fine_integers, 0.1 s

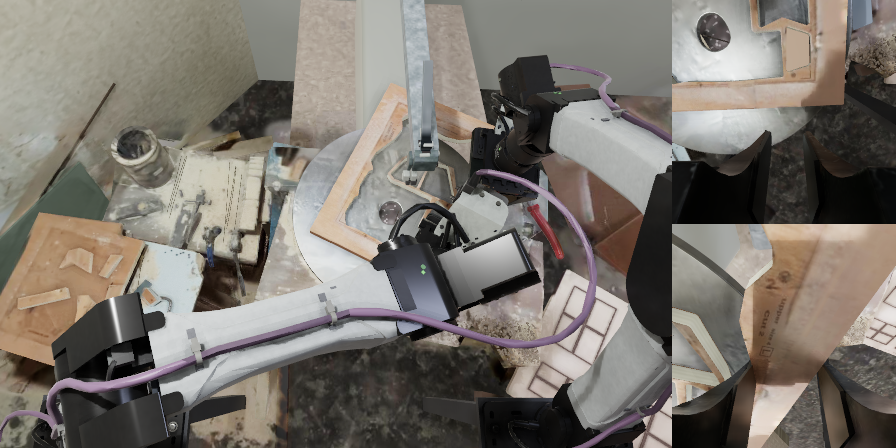R 353 -253 13, 15 2 -99, -12 -99 -4, 51. L 202 -126 105, 49 -26 -83, -50 -87 -3, 27. Camera 55 1 738, 32 0 -95, 1 -100 0
35302,-25264,1346,-30986,1987,-2251,5069,20240,-12626,10531,27922,-7558,8609,2660

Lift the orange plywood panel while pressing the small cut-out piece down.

34524,-26457,1849,-31229,1834,-2072,1983,23551,-15904,7805,27648,-7093,9334,2594
